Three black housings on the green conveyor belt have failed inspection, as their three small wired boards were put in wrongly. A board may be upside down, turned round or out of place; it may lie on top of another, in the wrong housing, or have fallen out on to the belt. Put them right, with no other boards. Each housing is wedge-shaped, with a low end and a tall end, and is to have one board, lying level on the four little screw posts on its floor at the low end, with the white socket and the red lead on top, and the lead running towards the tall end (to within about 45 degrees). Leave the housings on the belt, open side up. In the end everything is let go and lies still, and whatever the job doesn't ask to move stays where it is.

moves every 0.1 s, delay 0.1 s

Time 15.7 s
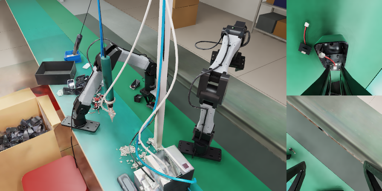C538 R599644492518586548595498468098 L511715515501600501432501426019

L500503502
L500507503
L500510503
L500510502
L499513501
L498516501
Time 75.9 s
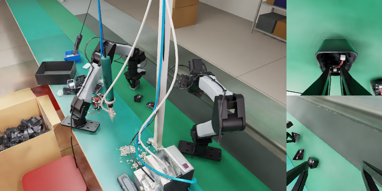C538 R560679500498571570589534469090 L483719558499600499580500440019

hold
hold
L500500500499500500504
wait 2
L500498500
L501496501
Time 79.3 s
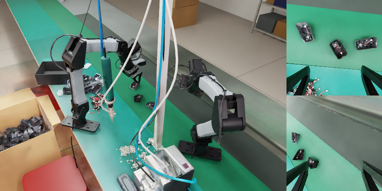C538 R560679500498571570589534469090 L487684528528594522563499422089

L508490502507503493500
L507493502505503495500
L505494501504502496500
L504494501504502496500
L504494500504502496500
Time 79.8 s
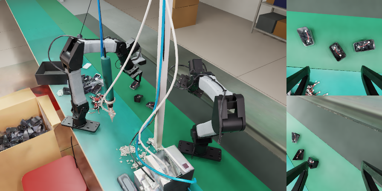C538 R560679500498571570589534469090 L488683528530592524561500421089

L503494500504502496500
L503495500503501497500
L502496501
hold
hold
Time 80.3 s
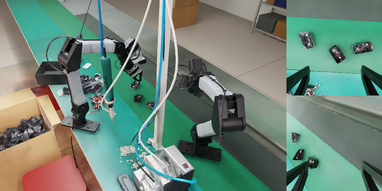C538 R560679500498571570589534469090 L489682529534590527560501420089

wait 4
L500506501497497502500
L501510501494494503500
L504521504490489505460
L506530506486484507460
L508537509486482508460
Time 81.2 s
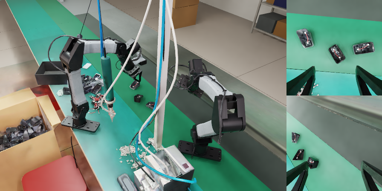C538 R560679500498571570589534469090 L490687529530593523565498424051

L507539510486481508471
L505531508490484507481
L504530508490483507495
L503529508491483507500
L502526508492484506500
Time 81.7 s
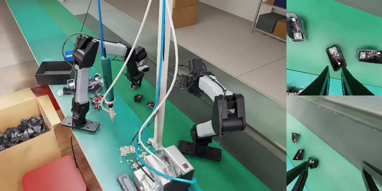C538 R560679500498571570589534469090 L493700532519597513578493438023

L500526505492484508500
L500523503493485508500
L501520503493485508500
L498517501494488508500
L496514499495489508500
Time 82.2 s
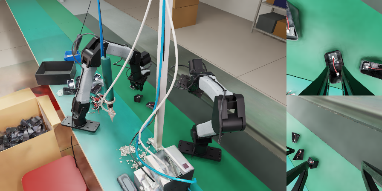C538 R560679500498571570589534469090 L495708533513599507586493449023

L496513499495490508500
L496512499495490508500
L496514499495490508500
L495512499496491508500
L494511498496492508500
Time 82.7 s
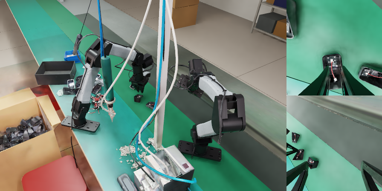C538 R560679500498571570589534469090 L496712533509600504590494458023

L494511498496491508500
L494509499496493508500
L494508499497495507500
L493506499498496506500
L493506499498497506500
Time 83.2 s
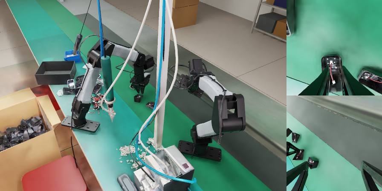C538 R560679500498571570589534469090 L496713533506600502593495463023

L493506499498497506500
L493505499498497506500
L494505499499498505500
L496503499499499503500
L498501499
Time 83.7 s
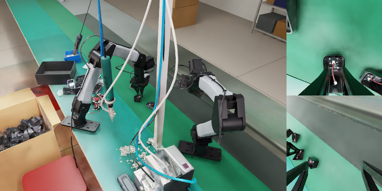C538 R560679500498571570589534469090 L495714532501600500594499466023

hold
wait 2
L500503501
L500507502
L500509502
L500511502
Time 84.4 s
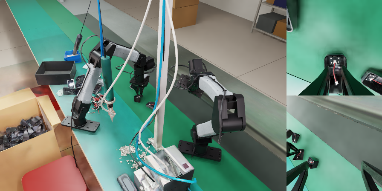C538 R560679500498571570589534469090 L494715532500600500594500466023

L500510503
L499511502
L498513501
L497513500
L497512500
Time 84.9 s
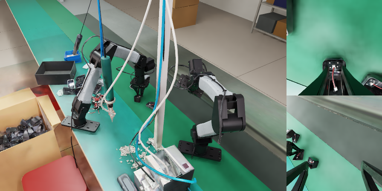C538 R560679500498571570589534469090 L495717533501600501594499466023

L497509500
L497507499
L497506499
L496506499
L497505499
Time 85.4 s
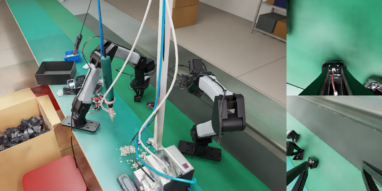C538 R560679500498571570589534469090 L495719533501600500594499466023

L499503499
hold
hold
hold
hold
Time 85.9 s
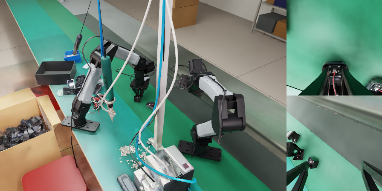C538 R560679500498571570589534469090 L495720533501600500594499465023

hold
L500499500500500500495
L500499500500500500495
hold
hold
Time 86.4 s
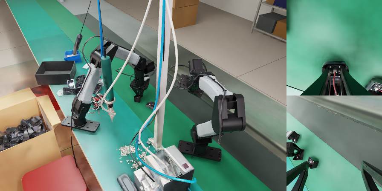C538 R560679500498571570589534469090 L495720533501600500594499465019

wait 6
L500497500
L500495500
L500493500
L501490501
L501491501
L502491502
L503491503
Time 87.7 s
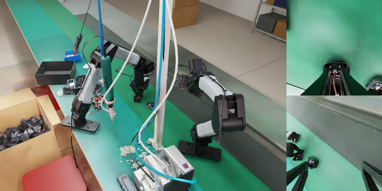C538 R560679500498571570589534469090 L494720532500600499594500465019

L504491503
L504491503
L504491504
L503493503
L502494502
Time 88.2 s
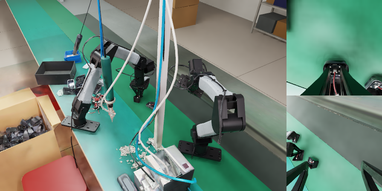C538 R560679500498571570589534469090 L495719532500600500594500465019

L501496501
L501496501
L501496501
L501497501
L501497501
L501497501
L501498501
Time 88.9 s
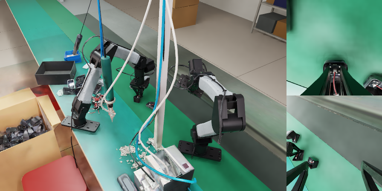C538 R560679500498571570589534469090 L495718533500600500594500465019

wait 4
L500499499
L500497499
L499496498
L499495497
L499496497
L499498497
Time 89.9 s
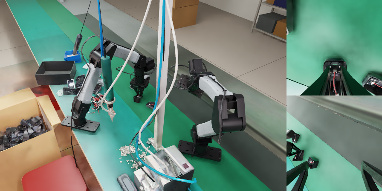C538 R560679500498571570589534469090 L495716533501600501594499465019

L499501497
L499501497
L499501497
L499501498
L499501499
L498501499
L499501499
hold
L499501499
hold
L499501499
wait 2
L499503498
L499505497
L500506497
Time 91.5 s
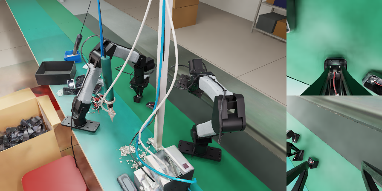C538 R560679500498571570589534469090 L494716532500600500594500466019

L502507499
L504506500
L505507500
L505506500
L505505501
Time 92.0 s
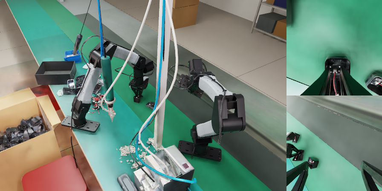C538 R560679500498571570589534469090 L493719531500600499594500466019

L505504501
L504503501
L504503501
L503503501
L503503501
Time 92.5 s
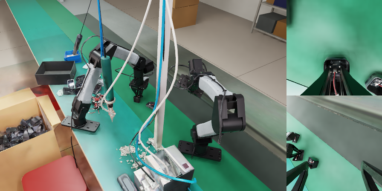C538 R560679500498571570589534469090 L494719531501600500594500466019

L502503500
L501503500
L500503499
L499503499
L499503499
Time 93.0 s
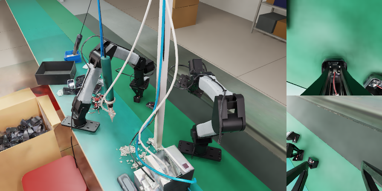C538 R560679500498571570589534469090 L495719531501600501594499466019

L499502500
L499502500
L499502500
L499502500
L499502500
hold
L499502500
L498502501
L498502501
L498501501
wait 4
L500500500500500500504
hold
hold
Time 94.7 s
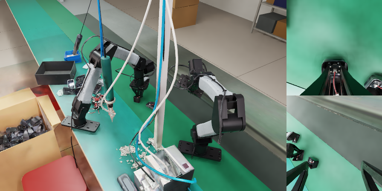C538 R560679500498571570589534469090 L494719531501600501594499466021

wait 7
L500498500
L500497500
L501494501
L501492501
L501489501
L503486503
L504480503
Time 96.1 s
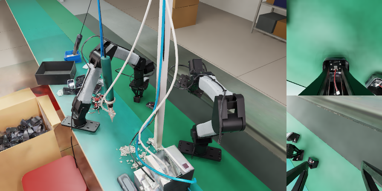C538 R560679500498571570589534469090 L494719531500600499594500466022

L504475504
L502468502503504497500
L501461501505507495500
L499450499508512491500
L497441498510516488500
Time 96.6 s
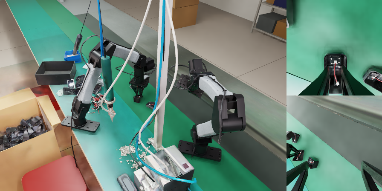C538 R560679500498571570589534469090 L494712531501600501592499462023

L494441496512519487540
L494446496512521488540
L494453496513521489540
L495458497513521489529
L497462499514521488519
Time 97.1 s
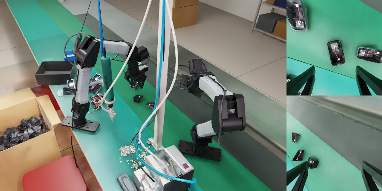C538 R560679500498571570589534469090 L490696528513599511582495443078

L499463501515521488505
L502467503516520488500
L504470503516518488500
L506474504513515489500
L507476505512512490500
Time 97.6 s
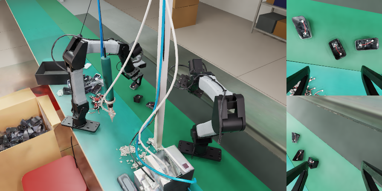C538 R560679500498571570589534469090 L487687526525594521566499425090

L508480506509508491500
L507483504507506493500
L507484504505504493500
L506485504504502493500
L506485504504502493500
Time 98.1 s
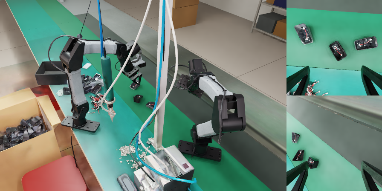C538 R560679500498571570589534469090 L487686527528593523561501421090

L506485504504501493500
L505487503504501494500
L504491502502501496500
L502497501
hold
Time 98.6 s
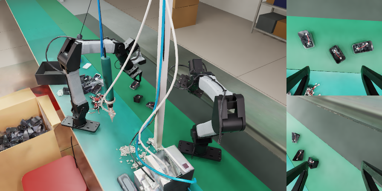C538 R560679500498571570589534469090 L489682528534590526560500420090

hold
hold
hold
hold
hold
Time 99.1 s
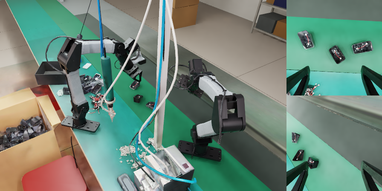C538 R560679500498571570589534469090 L489682528535590526560500420090

hold
hold
hold
hold
hold
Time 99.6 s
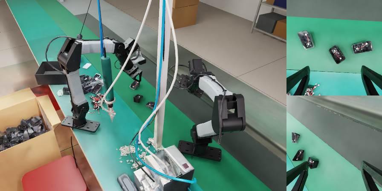C538 R560679500498571570589534469090 L489682528535590526560500420090

hold
hold
hold
hold
hold
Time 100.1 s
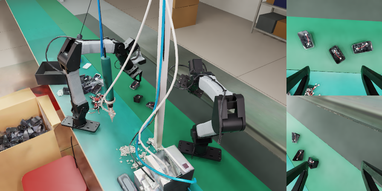C538 R560679500498571570589534469090 L489682528535590526560500420090

done
